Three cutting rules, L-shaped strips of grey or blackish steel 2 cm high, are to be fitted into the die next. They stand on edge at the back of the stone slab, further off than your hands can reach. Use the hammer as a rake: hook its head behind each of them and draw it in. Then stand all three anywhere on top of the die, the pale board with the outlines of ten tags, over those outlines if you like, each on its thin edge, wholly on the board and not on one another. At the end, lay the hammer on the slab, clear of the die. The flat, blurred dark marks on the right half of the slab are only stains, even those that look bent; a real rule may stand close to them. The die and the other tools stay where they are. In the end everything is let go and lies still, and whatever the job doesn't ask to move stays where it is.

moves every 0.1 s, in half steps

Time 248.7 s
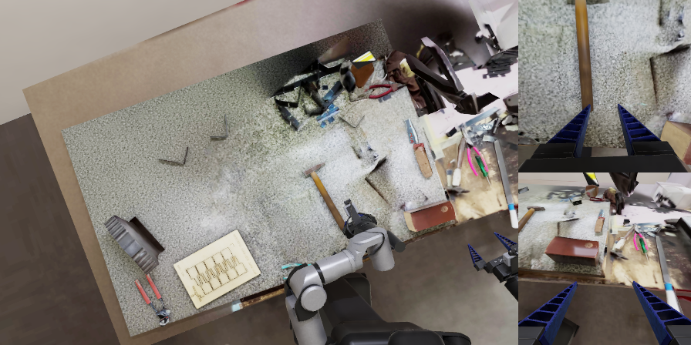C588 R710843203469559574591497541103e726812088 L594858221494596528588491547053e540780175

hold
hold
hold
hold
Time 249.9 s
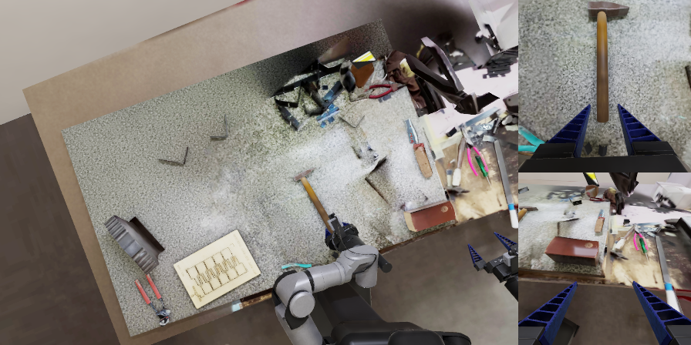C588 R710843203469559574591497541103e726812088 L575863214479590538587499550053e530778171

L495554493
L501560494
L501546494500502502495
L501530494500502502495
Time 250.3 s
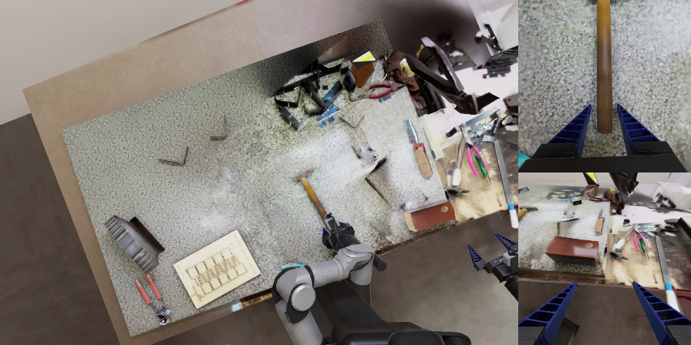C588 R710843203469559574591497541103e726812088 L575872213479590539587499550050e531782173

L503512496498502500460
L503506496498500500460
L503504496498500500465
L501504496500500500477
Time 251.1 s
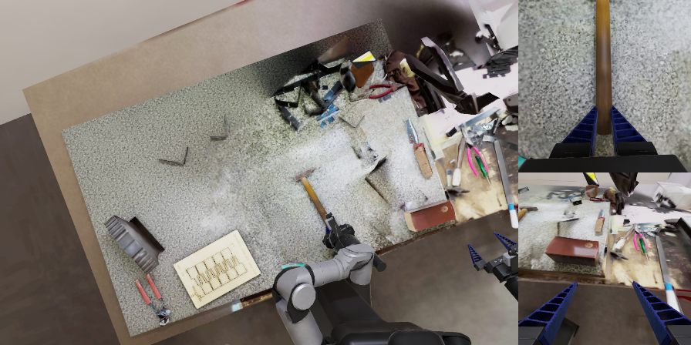C588 R710843203469559574591497541103e726812088 L575873213479590539587499549024e531782173

L501502496
L501502496
L501504496
L500502498
L500502498
L501502496
L490474498504504503490
L478446498509510506490
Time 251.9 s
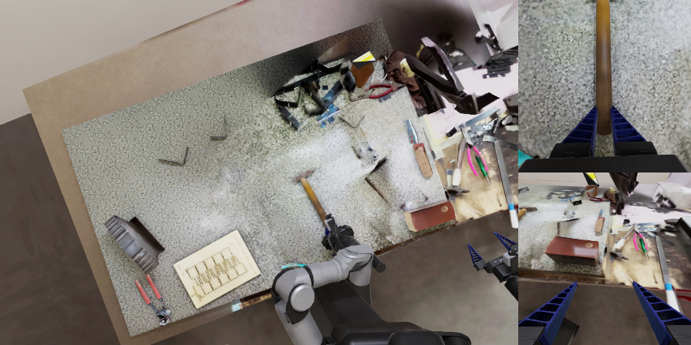C588 R710843203469559574591497541103e726812088 L573871212478589539588500548024e529781172

L472426511517516507490
L472422520519518507490
L468426531523518508490
L466428543527518509490
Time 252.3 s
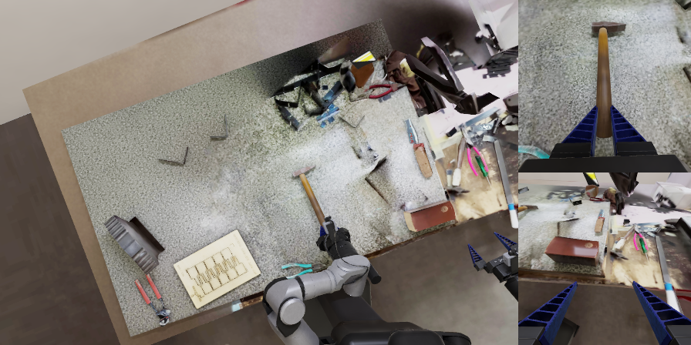C588 R710843203469559574591497541103e726812088 L566857216479582553593500537024e522775166

L465434549520522514490
L464440555515526519490
L472442568503536529490
L476446571491544539490
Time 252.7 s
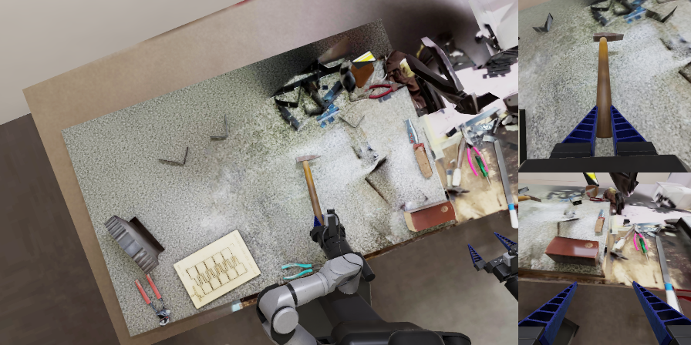C588 R710843203469559574591497541103e726812088 L559847227479577561598517512024e518771162

L488448573491544543490
L494450570495544544490
L505454568496544546490
L507452568498544548490
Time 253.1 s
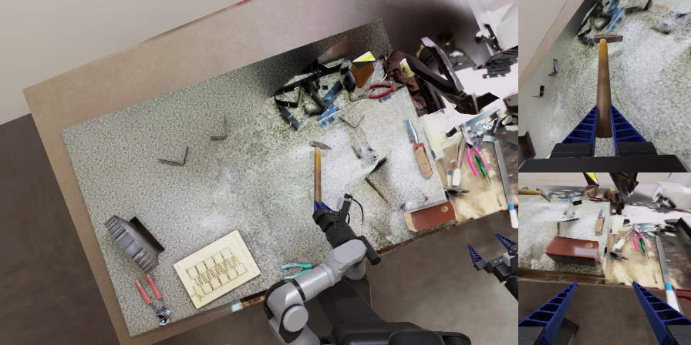C588 R710843203469559574591497541103e726812088 L559840240475574563584548477024e525769165

L515454567500544551490
L517454566502544549490
L524456563506546548490
L524454563508546546490
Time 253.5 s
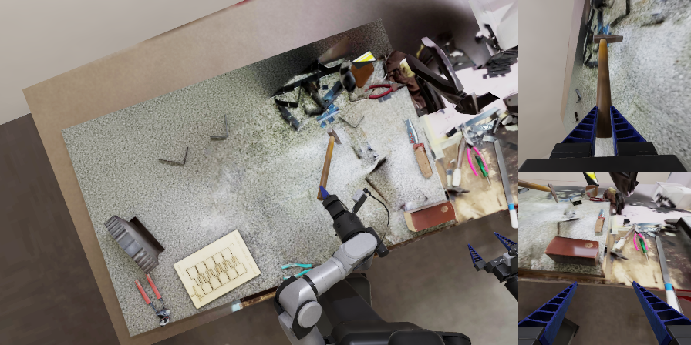C588 R710843203469559574591497541103e726812088 L562833253473564572549574453024e533768168

L528452564510550546490
L527444567513552545490
L526450563515552543490
L526456561519550542490e480512501
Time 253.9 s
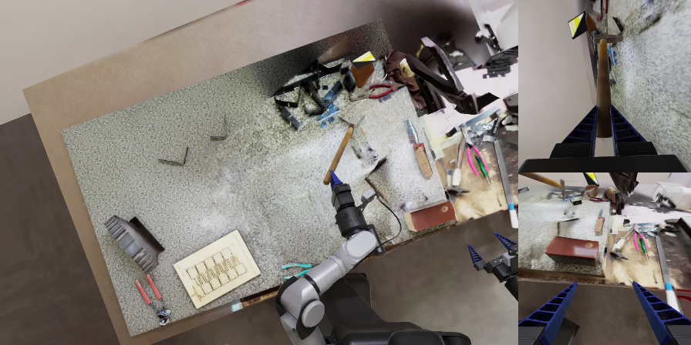C588 R710843203469559574591497541103e726812088 L568824266485550586502587450024e533769168

L521472566519548532490e469524503
L522486573519548521490
L521494579517532509490
L525504579511516498490
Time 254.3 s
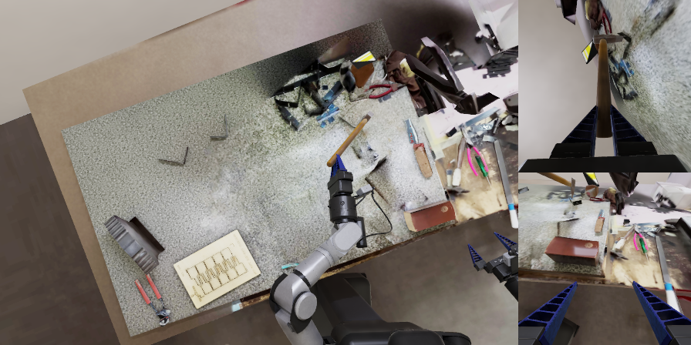C588 R710843203469559574591497541103e726812088 L574824281505539592478590463024e530775170

L520498548507508497490
L505486517
L499482506
L501484504
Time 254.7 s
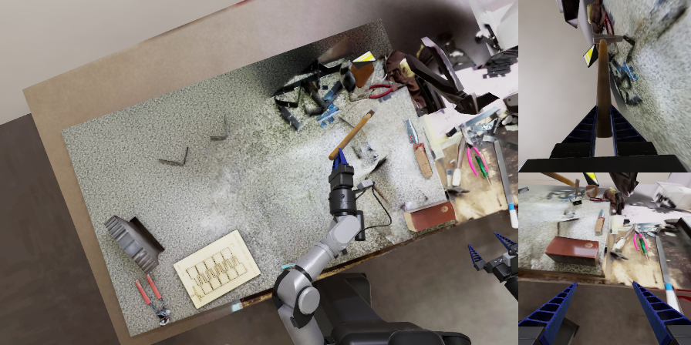C588 R710843203469559574591497541103e726812088 L575825284507538592478591464024e532777172

L504484503
L504484503
L502486502
L500492502
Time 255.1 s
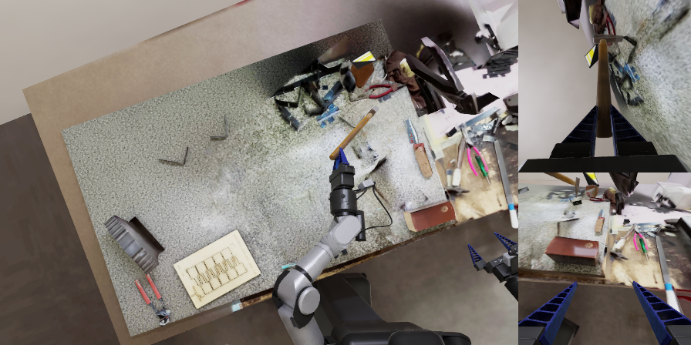C588 R710843203469559574591497541103e726812088 L576824285508537592478591465024e532777172

L498494502
hold
hold
hold
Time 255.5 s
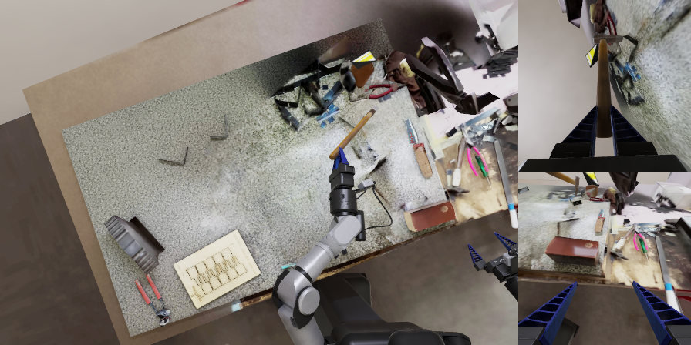C588 R710843203469559574591497541103e726812088 L575824285507537593478591465024e532778172

hold
L490512498508490501490
L480524497514480502490
L487550494510482502490
L495556495506488501490
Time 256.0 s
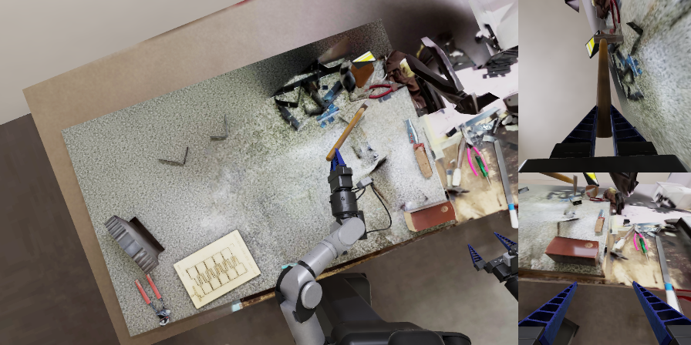C588 R710843203469559574591497541103e726812088 L572828285496529596481594471024e534782174

L495554491502494502490
L498550488e494538509
L505532468e484524501
L512516451
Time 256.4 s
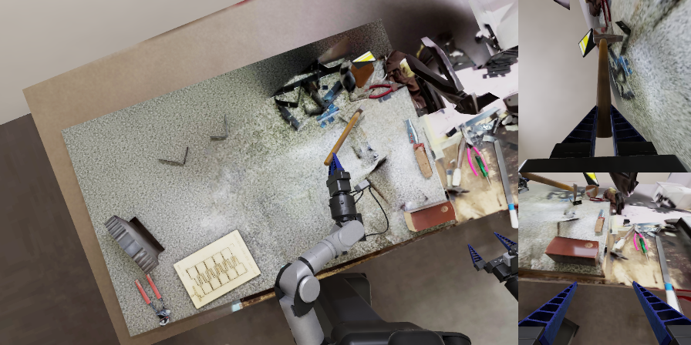C588 R710843203469559574591497541103e726812088 L572836280494529596481594470024e534787175

L511500445
L508498442498502502490
L495492442493502505490
L483486442491502507490
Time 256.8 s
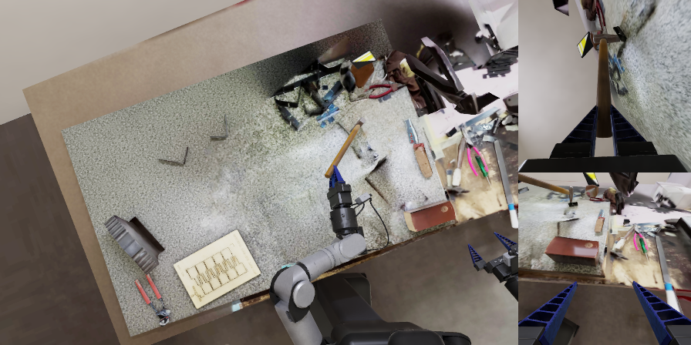C588 R710843203469559574591497541103e726812088 L571834269494532595479592467024e529783172

L473476443490500509490
L468474440486500510490
L462472437484502510490e450464459
L460468435484502510490e449466453
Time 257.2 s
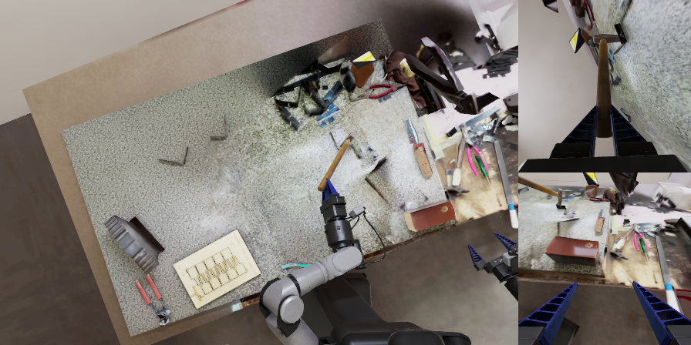C588 R710843203469559574591497541103e726812088 L563829256491541591473586458024e520775165

L463470433484502511490
L465468433484502511490
L462470435484502511490
L462470437484502510490
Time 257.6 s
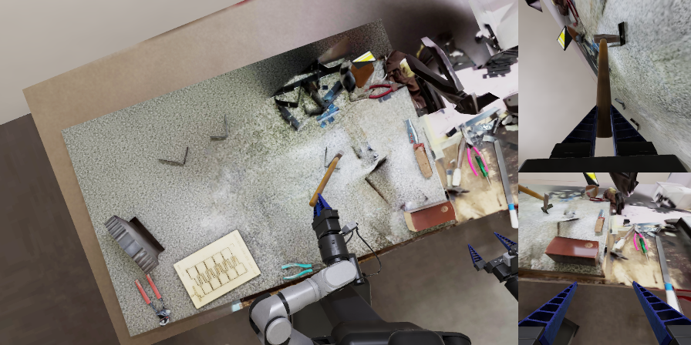C588 R710843203469559574591497541103e726812088 L554823243487552584466578447024e511768155

L467476442486500510490
L470480448488500510490
L477486458488502508490
L479486466491502507490
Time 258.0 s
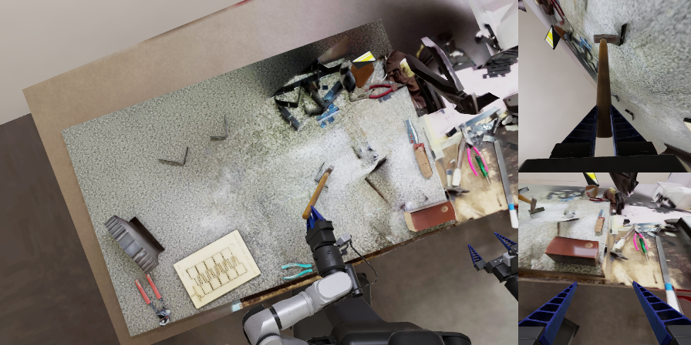C588 R710843203469559574591497541103e726812088 L548820233483559579461570440024e506765147

L497460491
L512436514
L487444526509492497490
L453472525511482498490
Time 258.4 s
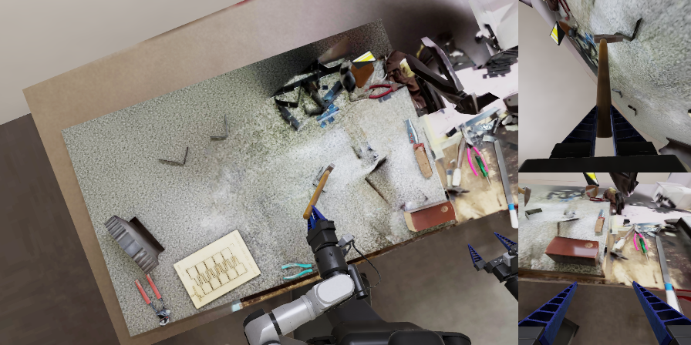C588 R710843203469559574591497541103e726812088 L546810235481557580463571440024e506764145

L420502519512474500490
L406516519514470498490
L404526518512468498490
L407528521512470500490
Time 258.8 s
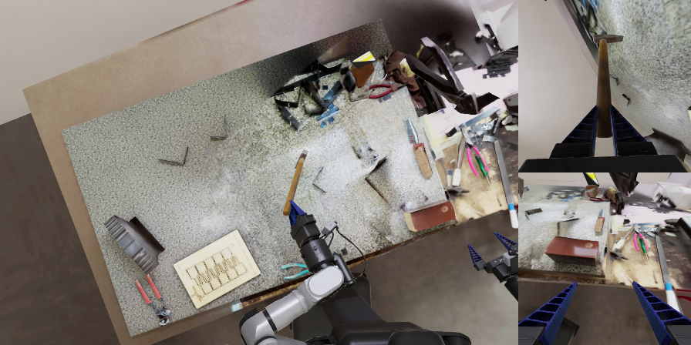C588 R710843203469559574591497541103e726812088 L527811239465549580477578442024e504767145

L409526525512470500490
L411528525512468498490
L414528530514468500490
L413528532514470500490
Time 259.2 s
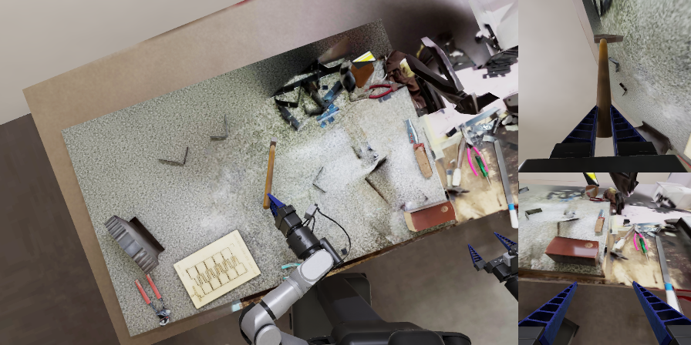C588 R710843203469559574591497541103e726812088 L509815245448541575491585448024e505771150

L415528534512470500490
L416528539512468500490
L418528543514468498490
L416526543514468498490
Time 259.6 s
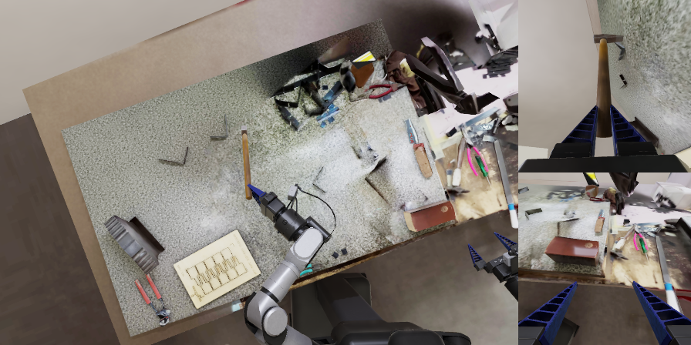C588 R710843203469559574591497541103e726812088 L493820254432534565504590456024e510776158

L420524543514472500490
L426524544512474502490
L430524541510478502490
L435522538510480500490
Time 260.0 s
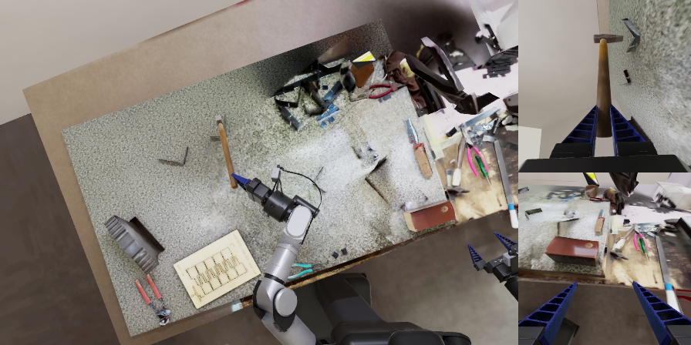C588 R710843203469559574591497541103e726812088 L479825263422529556511593466024e516783166

L458514519504488501490
L485504504
hold
hold
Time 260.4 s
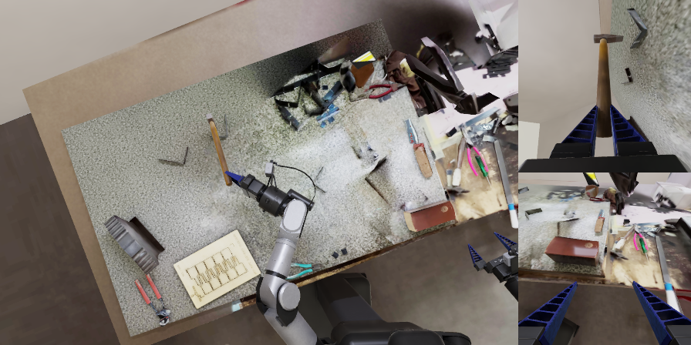C588 R710843203469559574591497541103e726812088 L475826264420529553512594467024e519787169

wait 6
L505534497506498503490
L509568493510496504490
L517578483506496503490
L518558479506494503490
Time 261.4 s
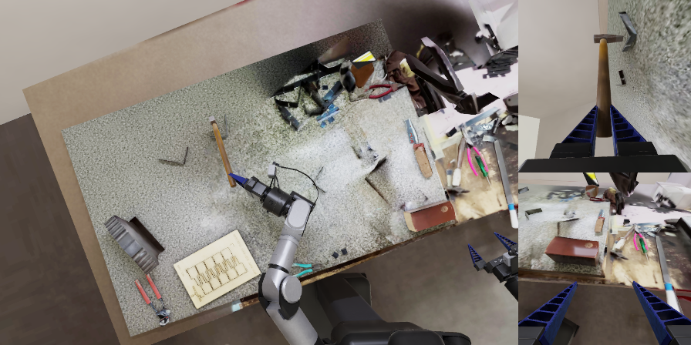C588 R710843203469559574591497541103e726812088 L478837263419524553511596473024e521792171

L529526470502496502490
L539506464
L538488458494500497490
L534482453490500496490
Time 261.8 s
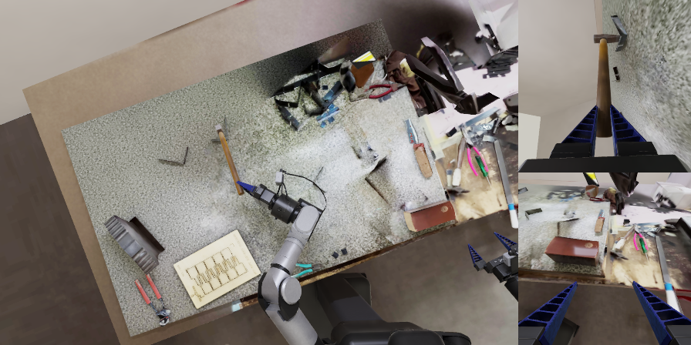C588 R710843203469559574591497541103e726812088 L485838255418526551511595470024e519790170

L532472444489500494490
L531468438485502493490
L532464428483502493490
L535464425481500491490
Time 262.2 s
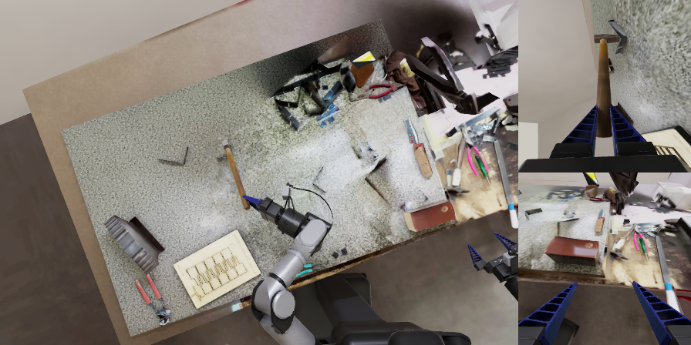C588 R710843203469559574591497541103e726812088 L491833241419535547515590459024e514781164

L535464425481500491490
L535464425483502493490
L535466425483502493490e496446465
L535468427483502493490e502442466
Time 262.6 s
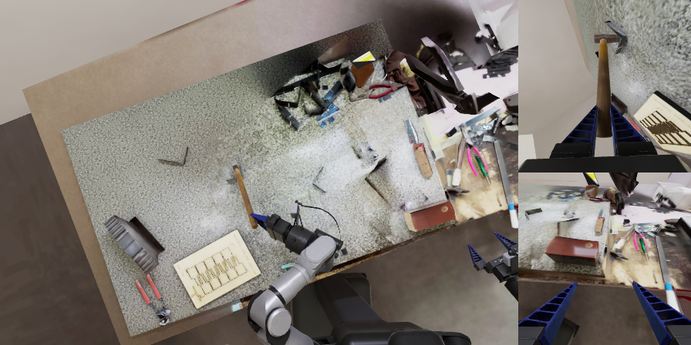C588 R710843203469559574591497541103e726812088 L498826225422547542521582447024e511772157

L527468436485500493490
L524474439485500493490
L520480451487500496490
L519482461490502496490e508466477
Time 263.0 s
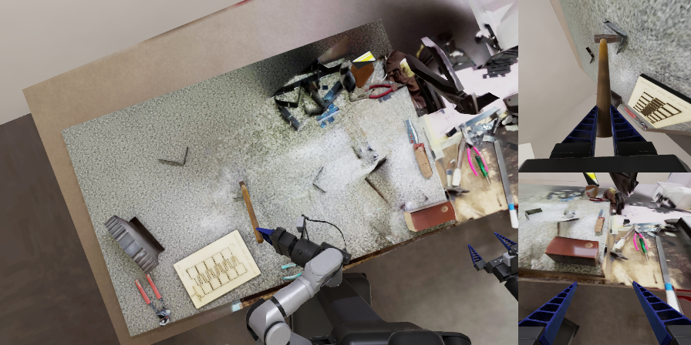C588 R710843203469559574591497541103e726812088 L503822213424554536524575438024e511766152

L506460489e514460476
L493434515
L470446532506496501490
L450470534508496501490
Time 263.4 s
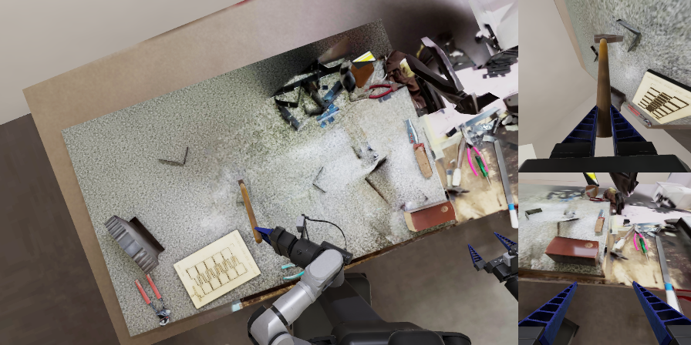C588 R710843203469559574591497541103e726812088 L500812216424553537523575438024e512761148

L423494536510494504490e488498486
L408510539510494504490e488502490
L400512540511492506490
L402514540513492504490
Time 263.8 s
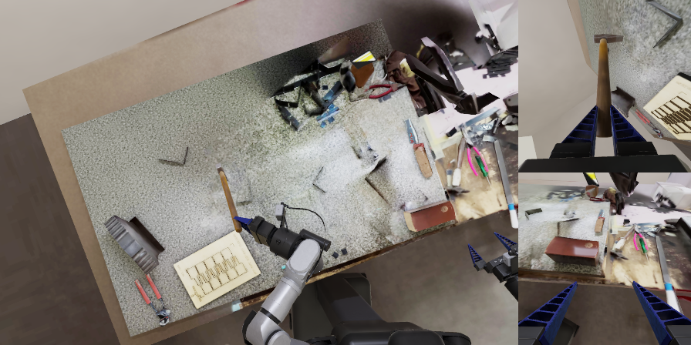C588 R710843203469559574591497541103e726812088 L482813226421548539522581445024e509763147

L400520540512492504490
L400518542511492506490
L400518542511494506490
L402518542511494506490
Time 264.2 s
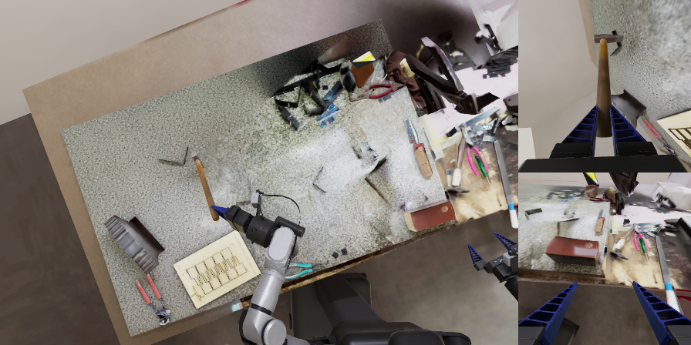C588 R710843203469559574591497541103e726812088 L462817235418541540521586453024e507769150

L402518542512492504490
L401518544512492504490
L412516538511494506490
L424516532509494506490
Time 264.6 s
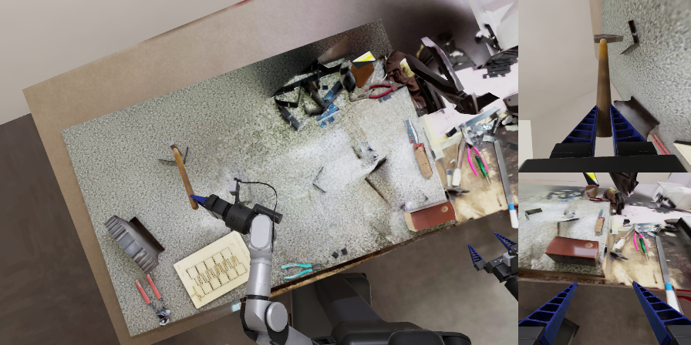C588 R710843203469559574591497541103e726812088 L444821244415536540520590461024e508775156

L457510517
L484502501
hold
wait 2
L500524502
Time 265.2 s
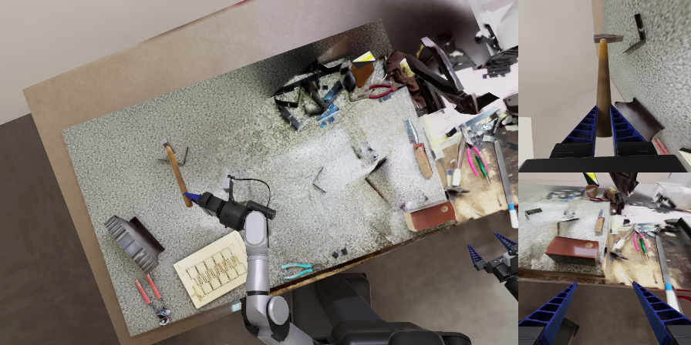C588 R710843203469559574591497541103e726812088 L440823245415534539519591462024e509778159

L500548502
L503552494
L506542487
L517524470498500500490
